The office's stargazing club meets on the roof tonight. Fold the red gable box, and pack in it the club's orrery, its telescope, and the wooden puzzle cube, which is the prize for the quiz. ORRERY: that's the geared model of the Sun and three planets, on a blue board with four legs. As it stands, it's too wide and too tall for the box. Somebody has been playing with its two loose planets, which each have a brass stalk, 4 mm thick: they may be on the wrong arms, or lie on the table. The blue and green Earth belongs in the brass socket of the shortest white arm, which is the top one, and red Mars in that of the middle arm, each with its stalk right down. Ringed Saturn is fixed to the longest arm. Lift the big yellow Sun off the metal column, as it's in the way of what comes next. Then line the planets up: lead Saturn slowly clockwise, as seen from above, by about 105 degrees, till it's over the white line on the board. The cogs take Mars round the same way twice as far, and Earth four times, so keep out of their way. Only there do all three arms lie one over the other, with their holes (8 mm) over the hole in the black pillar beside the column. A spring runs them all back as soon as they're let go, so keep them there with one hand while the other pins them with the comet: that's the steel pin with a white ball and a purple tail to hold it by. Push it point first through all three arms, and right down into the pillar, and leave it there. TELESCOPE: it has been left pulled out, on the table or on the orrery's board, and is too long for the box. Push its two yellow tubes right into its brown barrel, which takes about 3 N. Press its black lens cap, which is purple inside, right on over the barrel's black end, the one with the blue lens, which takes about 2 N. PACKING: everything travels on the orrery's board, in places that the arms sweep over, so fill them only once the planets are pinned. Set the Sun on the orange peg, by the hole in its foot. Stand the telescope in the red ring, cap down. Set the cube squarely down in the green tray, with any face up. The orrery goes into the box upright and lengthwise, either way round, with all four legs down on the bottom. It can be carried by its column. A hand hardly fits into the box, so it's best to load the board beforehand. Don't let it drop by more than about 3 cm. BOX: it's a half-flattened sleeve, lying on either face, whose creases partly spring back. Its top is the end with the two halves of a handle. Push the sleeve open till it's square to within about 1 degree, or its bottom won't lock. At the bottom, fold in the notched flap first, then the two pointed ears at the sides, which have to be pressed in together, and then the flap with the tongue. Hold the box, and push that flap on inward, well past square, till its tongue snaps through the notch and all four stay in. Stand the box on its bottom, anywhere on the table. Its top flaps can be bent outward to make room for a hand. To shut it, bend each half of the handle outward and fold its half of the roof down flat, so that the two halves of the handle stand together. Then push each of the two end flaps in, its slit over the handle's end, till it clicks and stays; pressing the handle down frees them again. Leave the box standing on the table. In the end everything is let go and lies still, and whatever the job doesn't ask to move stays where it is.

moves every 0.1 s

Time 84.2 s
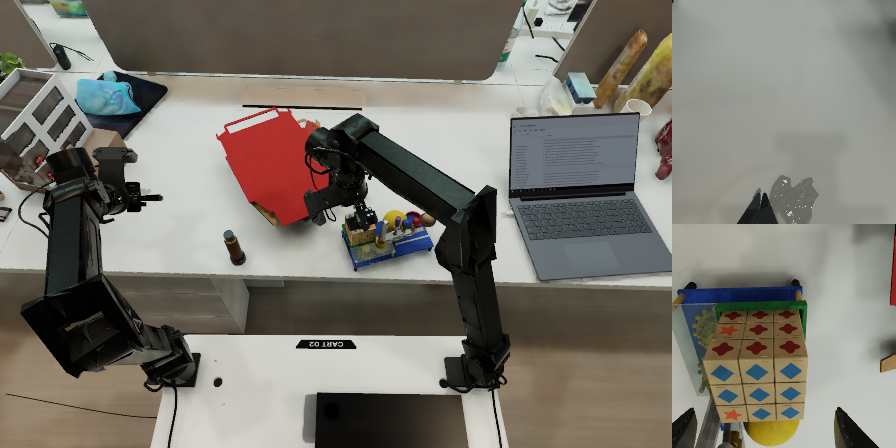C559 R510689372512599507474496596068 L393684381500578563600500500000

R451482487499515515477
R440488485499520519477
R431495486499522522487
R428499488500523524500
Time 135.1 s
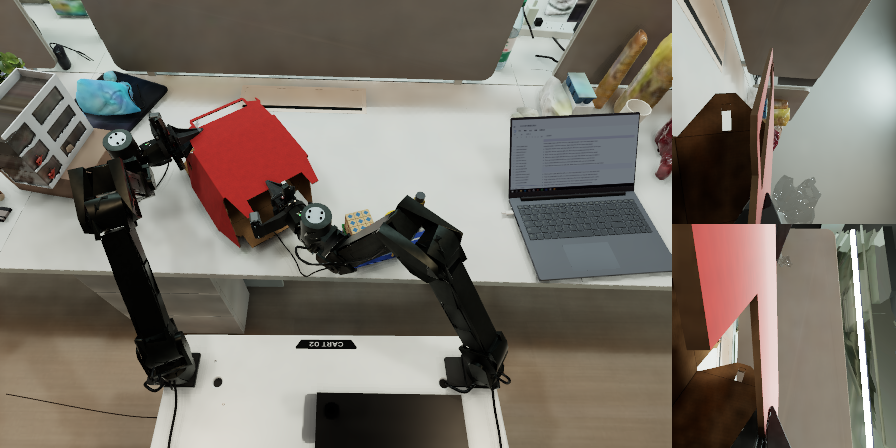C559 R461688394438498579501400498002 L418688435583499555496400504003

R510514506 L512518508
R505514503 L507518505
R503512502 L504513503
R501507501 L502507501
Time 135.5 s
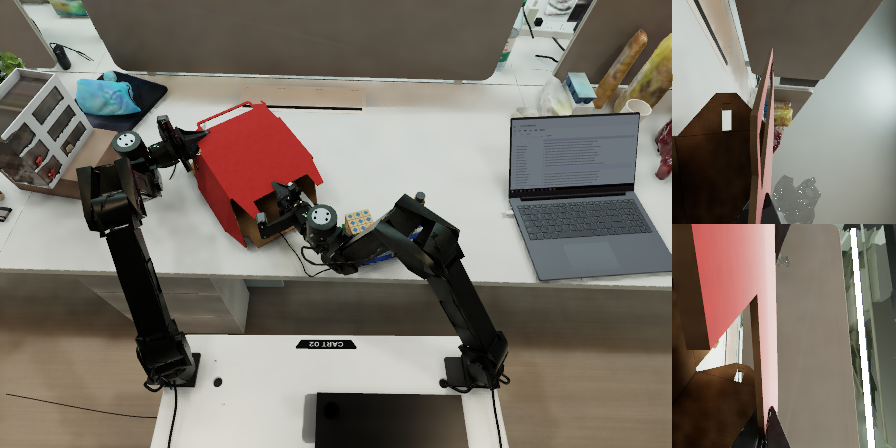C559 R463692395438497579502400498002 L420692437583499555496400506003

R500505500 L501505500
R495502496 L495503497
R490500493 L489501493
R484500489 L485501490
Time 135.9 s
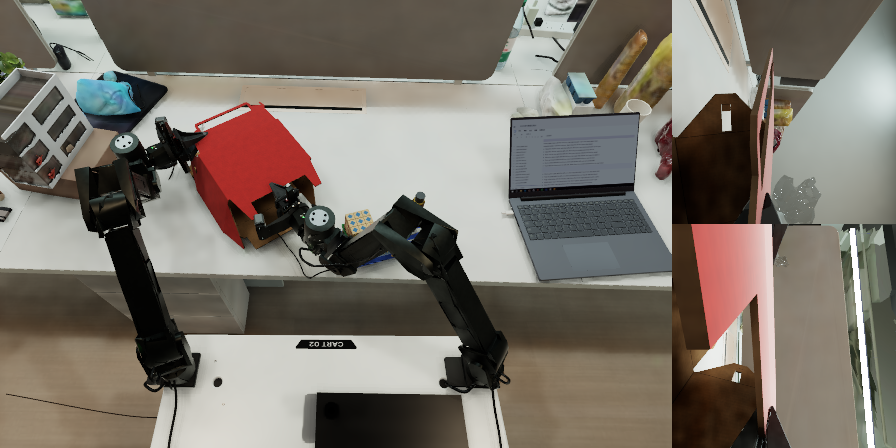C559 R461691394438497579502400498002 L418692436583500555496400506003

R482500488 L483499489
R483501488 L483499489
R483502489 L483500489
R488502492500500500528 L489501493
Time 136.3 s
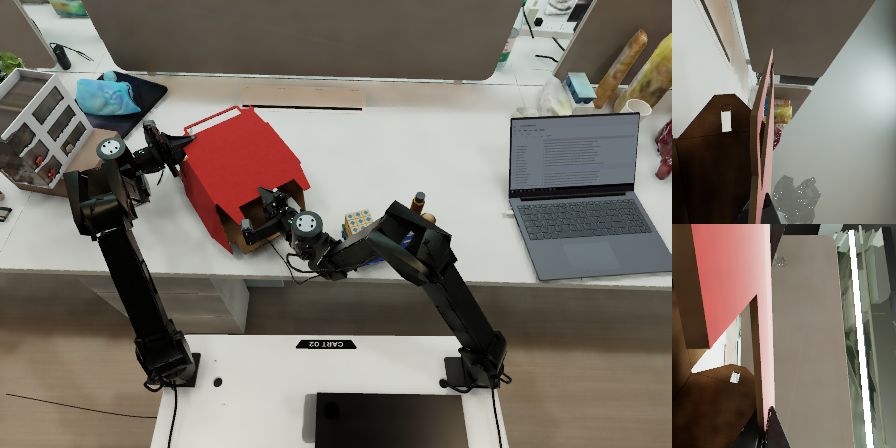C559 R455690390438497578502400498006 L412691432583499556496400505003

R494502496500500500528 L495501496
R502502499500502499519 L502502497
R507503500500503499500 L507502496
R518504486499504499500 L508500496504503504499
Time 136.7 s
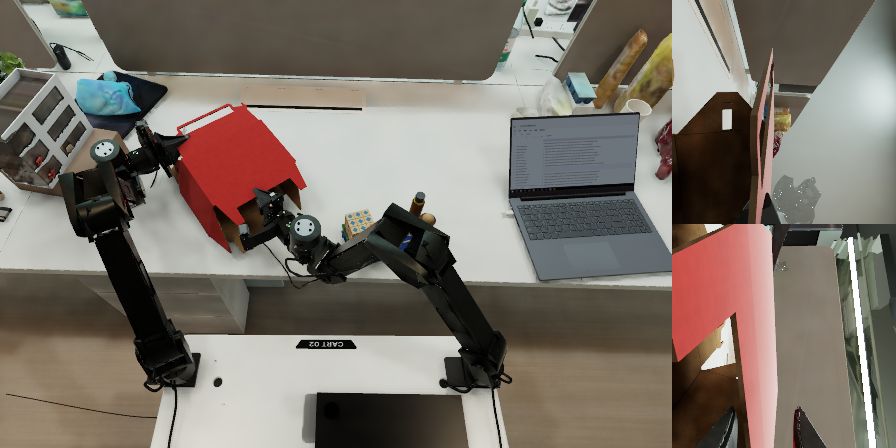C559 R455691386436497577502400499029 L409691432581499558496400503003

R527502474498505500500 L509497496509503507499
R522496480490508506540 L510492496518504513499
R515493493483511510540 L511489496524504517499
R511493502476515513540 L512486495529504521499
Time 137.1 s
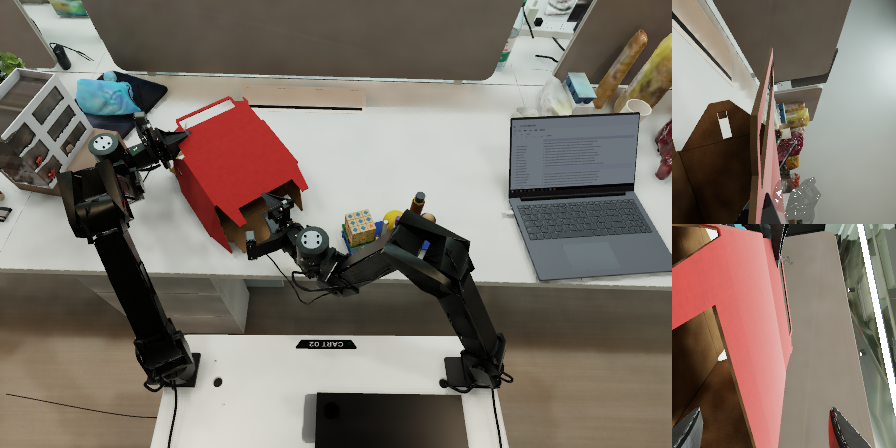C559 R460687378440502580513402513069 L411686432582500557513403481003

R509498504471516514527 L512486493531504522499
R507499505469517515514 L511488490532504522499
R508500505469517515500 L511491489533504522499
R508503506469517514500 L512493487532504522499
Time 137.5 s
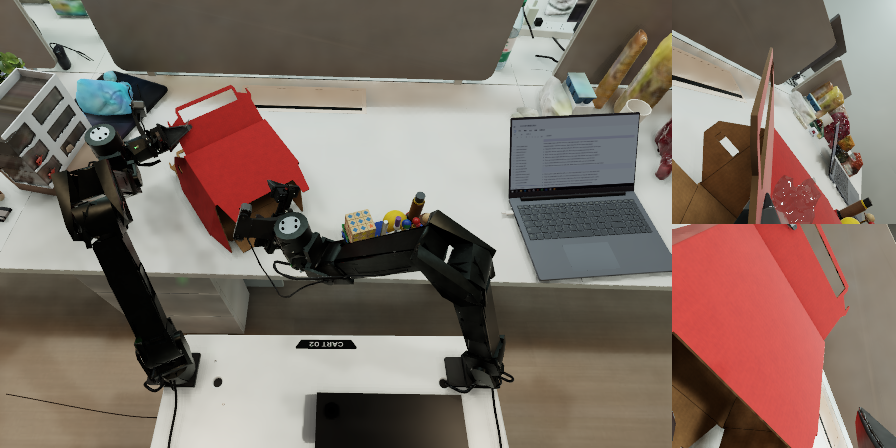C559 R460683379452522585538418544089 L413680430582501557538425446003

R507504508469516514500 L512494486530503521499
R506505510469516514500 L512497484531503521499
R506505512469516514500 L513499484532503521499
R505507512470516513500 L513502483532504521499
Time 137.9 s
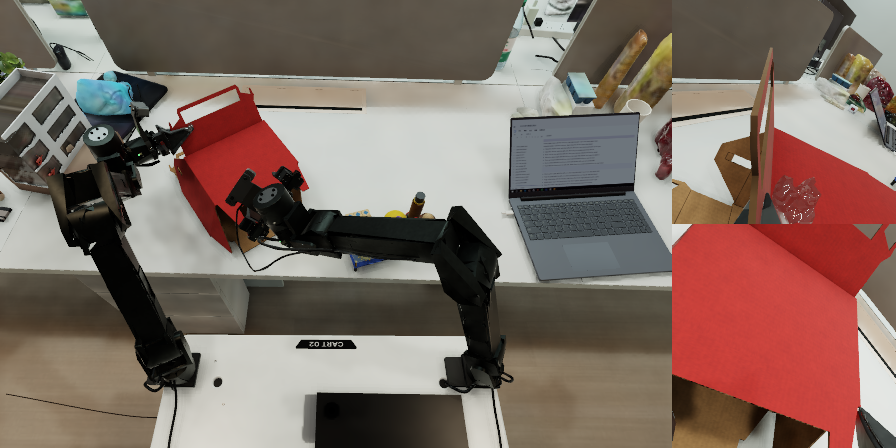C559 R459680383458545579562451561089 L416677425581501558554463425003

R504513513471515511500 L515504483531504521499
R503515513471514511500 L514505484527504518499
R503513514470514512500 L513506486523504515499
R503511512475513510500 L509505490514504509499
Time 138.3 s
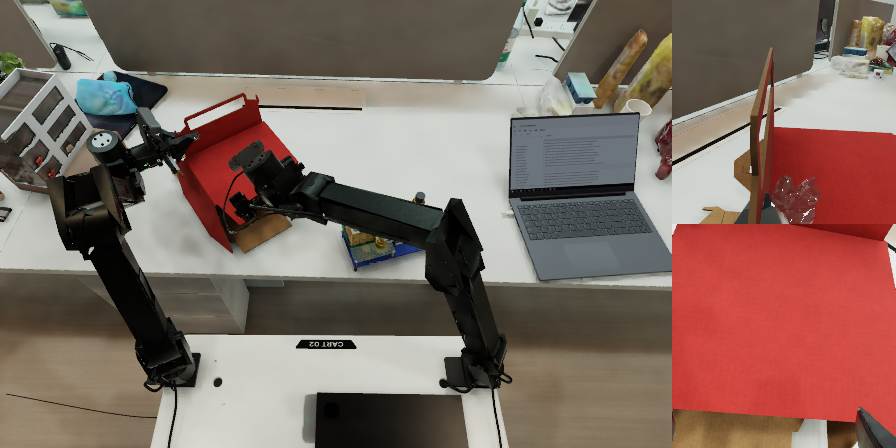C559 R458681388458564565578489561089 L419678421581501558558500419003

R504511510479511507500 L507504493506504504499
R505511505488507502500 L506503495502504502499
R506509503496504498500 L506503495501504501499
R505507502500502497500 L505504495501504501499
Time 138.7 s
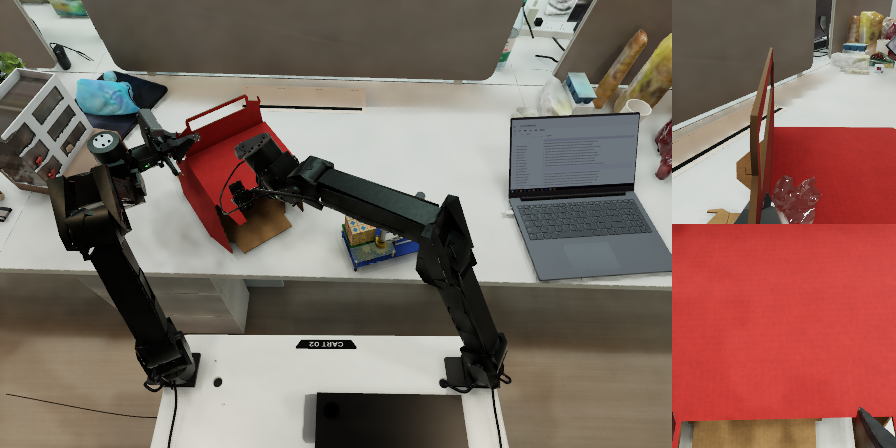C559 R458682389458570558583504556089 L419678421582501558558503419003

R505506503501501496500 L505504495501504501499
R505506503501501496500 L504504496500503501499
R505505504501501496500 L504504496500503501499
R505504504501501496500 L503504496500503500499
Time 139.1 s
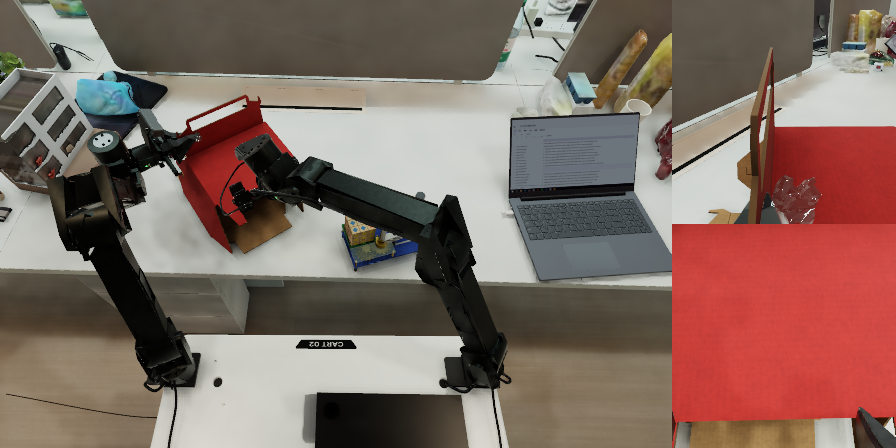C559 R458684389459570558583502556089 L420677421582501557557505418003

R504502503 L503504496499503500499
R503500502 L502504497
L501503499
L501502499
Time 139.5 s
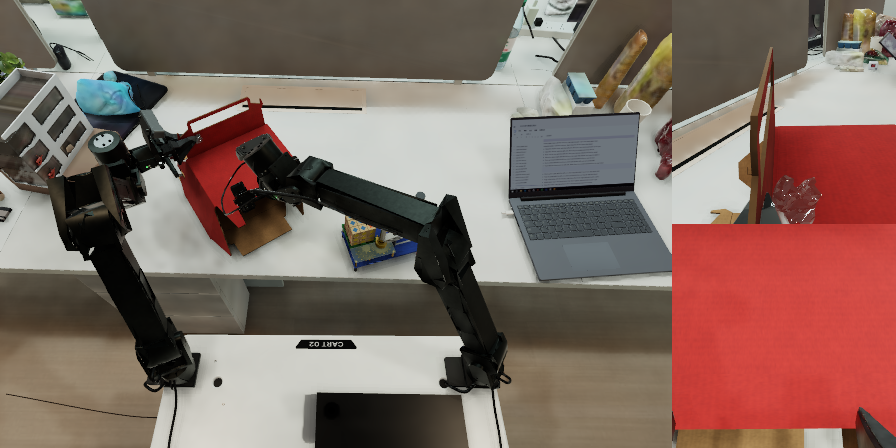C559 R459684390460571558583501556089 L420678420583502556556505417003

hold
hold
L504493501
L508485503
L517485509
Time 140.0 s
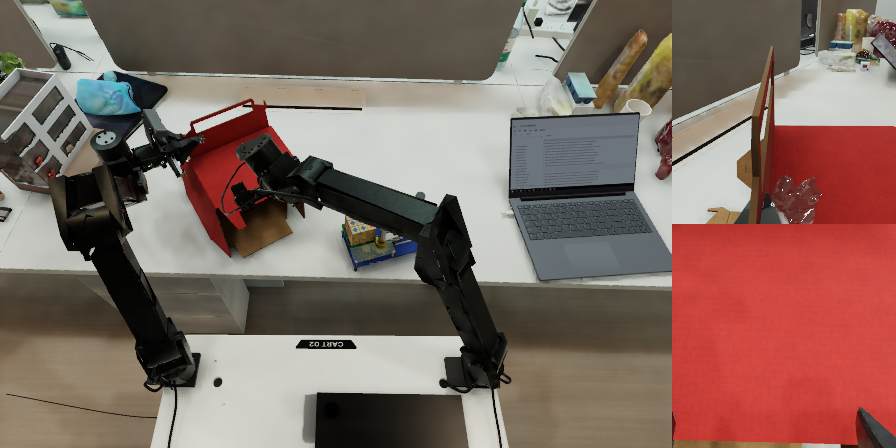C559 R459684390461571558583500556089 L423677419585502553552503415003

L522487517
L517496518501495500499
L509504517501494500499
L501511514501494499499
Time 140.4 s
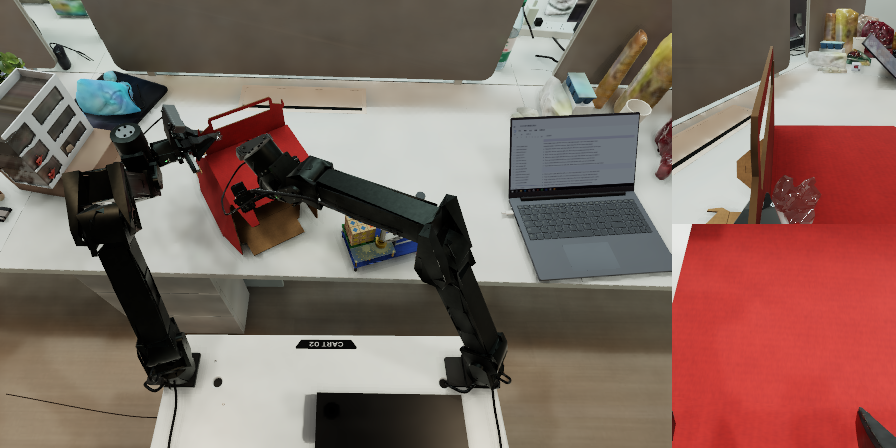C559 R459684390461571558583500556089 L432678422586502550550503414003

L498513512502494500499
L496507509502494500498
L495506508500494500498
L493504505499495500498
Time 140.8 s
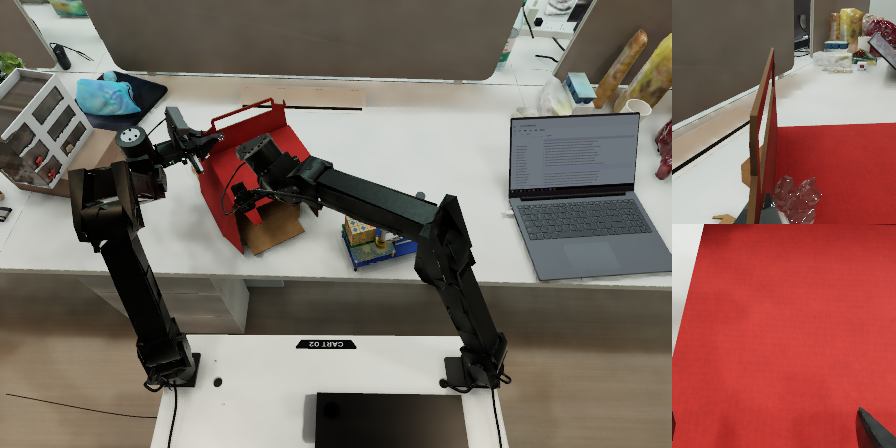C559 R459684390461571558583500556089 L433680424586501551551505414003

L491504504499495500498
L487503502499495500498
L483501499499495500498
L480501497499495500498
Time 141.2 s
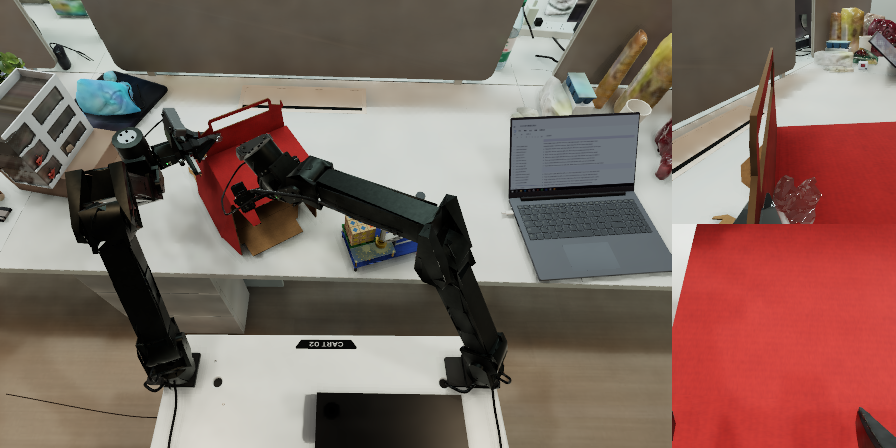C559 R459684390461571558583500556089 L430680422585501552552506415003

L480501496498496499498
L485500499498496499498
L487500499498496499498
L487500499498496499498
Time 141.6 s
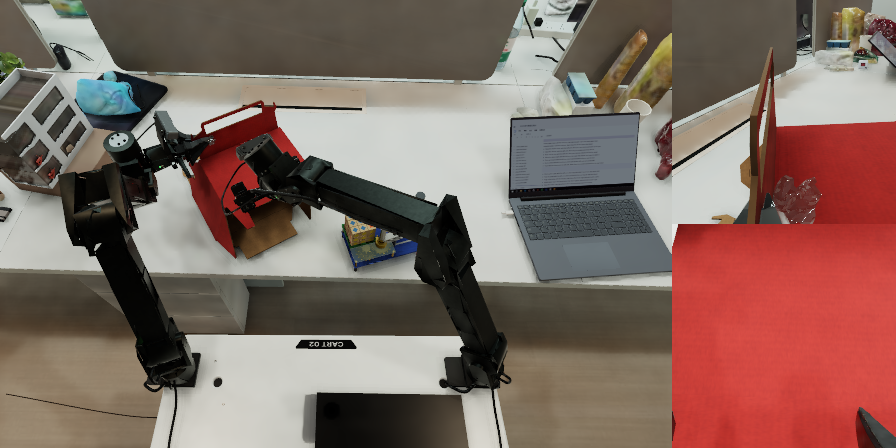C559 R459684390461571558583500556089 L427680420585501552552506415003

L486500499499497499498
L487500500499497499498
L488499500499496500498
L488499500499496500498
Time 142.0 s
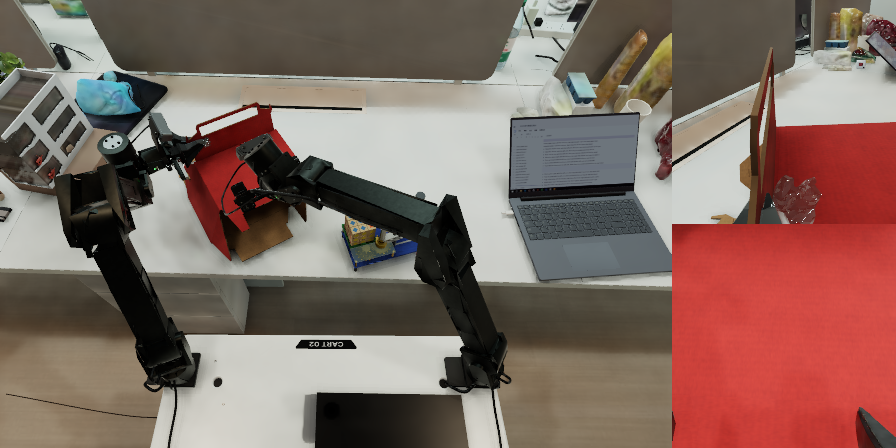C559 R459684390461571558583500556089 L425680419585501552552505415003

L488500500499496500498
L490500501499496499498
L492499503499496499498
L493499503499496499498
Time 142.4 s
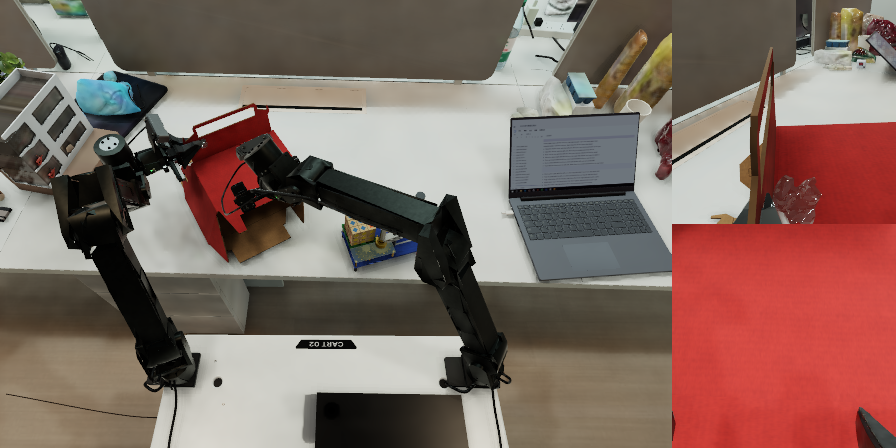C559 R459684390461571559583500556089 L423680418585501552552505415003

L494499504499497500498
L494499504499497500498
L494500504499496499498
L495500504500496499498
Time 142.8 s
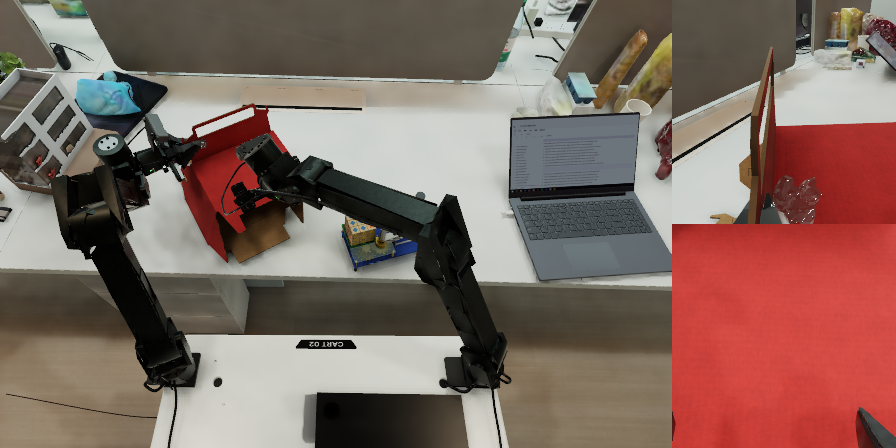C559 R459684390461571559583500556089 L423680418585502552552504415003

L496499504500497500498
L498499503
L498500503
L498500503
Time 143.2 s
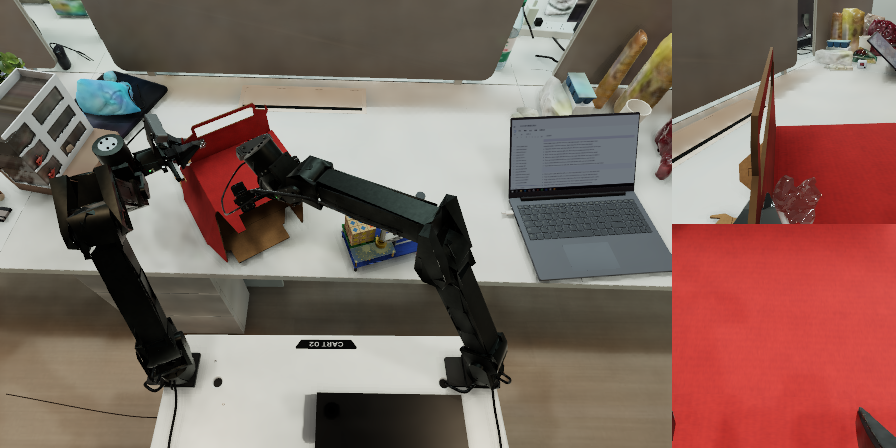C559 R459684390461571559583500556089 L422680418585502553553504415003

L498500503
R501501493 L498500503
R502501486502500500500 L498500503
R504501473503499500500 L498500503
R504498465505498501500 L498500503
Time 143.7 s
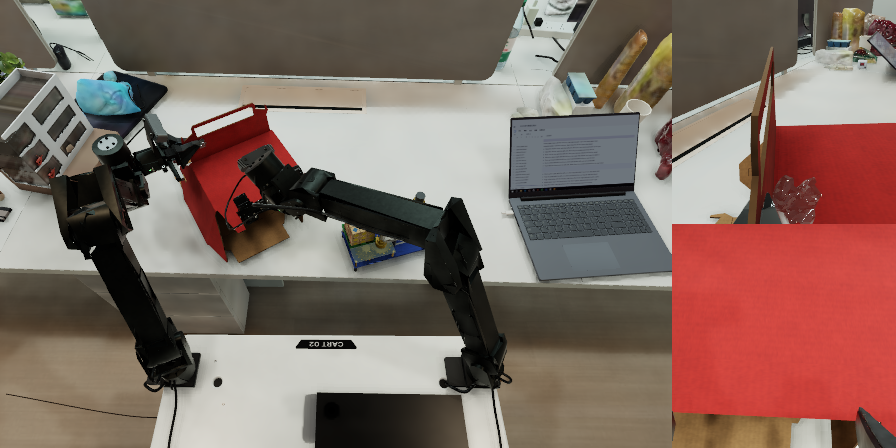C559 R461686383461571559582497557089 L422680418585502553553504415003

R503497472504499502500 L498500502
R501501474504499502500
R502506471505500501500
R501506471504499500500
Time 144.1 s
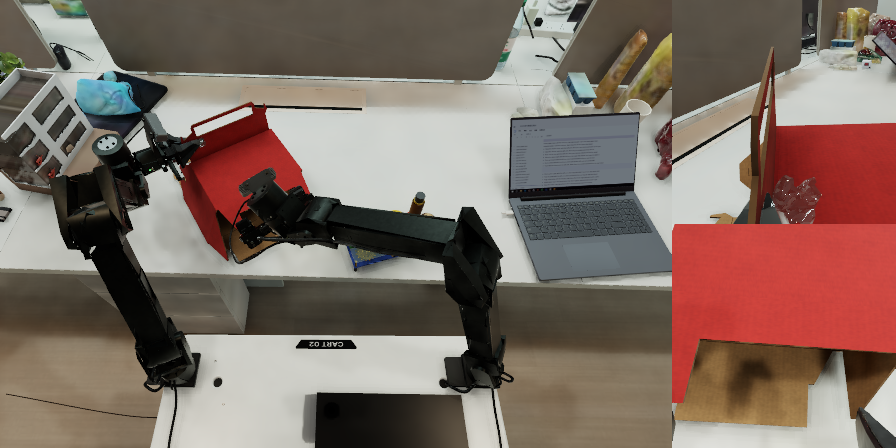C559 R462688371460568562581494559089 L422680419584502554554504416003

R494513479504499501500
R490523486505500501500
R490523489504500501500
R488527490504499500500
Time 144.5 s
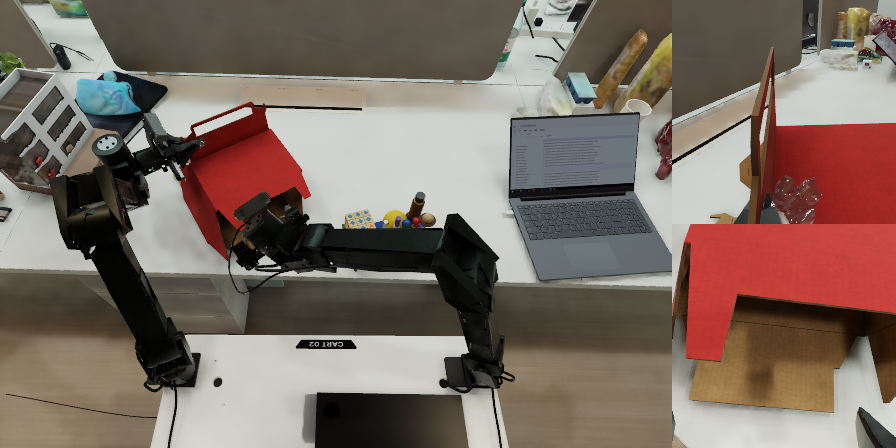C559 R460695365459564565580491560089 L422680419584502554554504416003

R486529492505499501500
R485534490505499500500
R485534491505498500500
R485532493505498500500 L501499500
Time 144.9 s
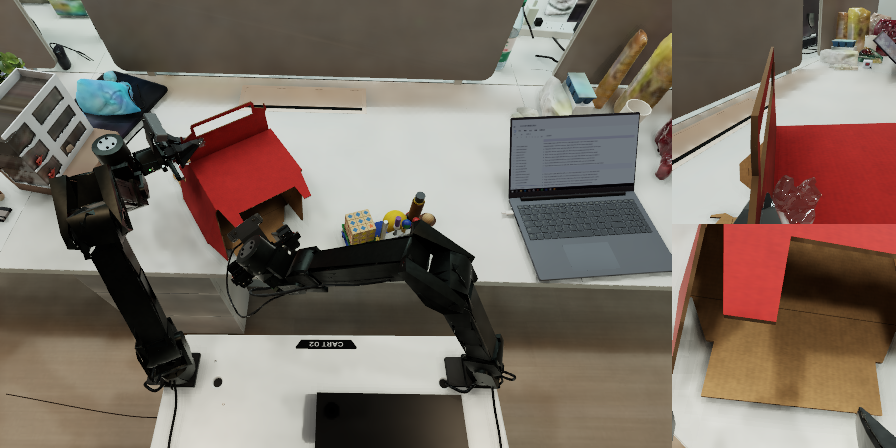C559 R454708361458561567578487561089 L422680419584502554554504416003

R488526495504499500500
R490520502
R491516510
R492515514
